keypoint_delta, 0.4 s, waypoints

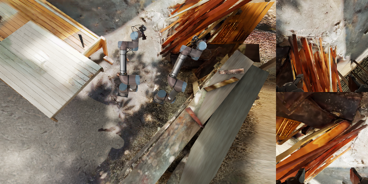R 811 1350 1188, 24 61 75, -91 42 -5, 88. L 187 1365 1282, 45 56 69, -37 -59 72, 87. Camera 1822, 7 93 36, 100 -8 0

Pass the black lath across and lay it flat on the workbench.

R500500500496502500504498500 L382549644410532499479506521
